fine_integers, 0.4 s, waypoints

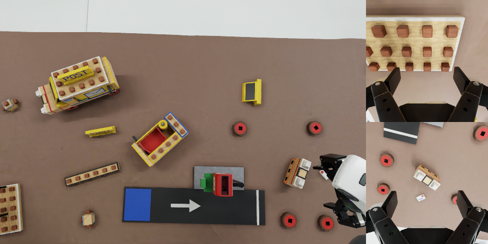R 386 -342 291, 1 0 -100, 98 20 1, 87. L 312 585 44, 4 -25 -97, 99 17 0, 84. Camera 450 10 878, 15 -2 -99, 0 -100 2
38580,-34249,29094,19880,24292,90,8705,31164,58509,4421,18909,22439,-2508,8421

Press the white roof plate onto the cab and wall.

38580,-34249,29094,19880,24292,90,8760,31204,58193,3548,18860,22440,-2494,8446
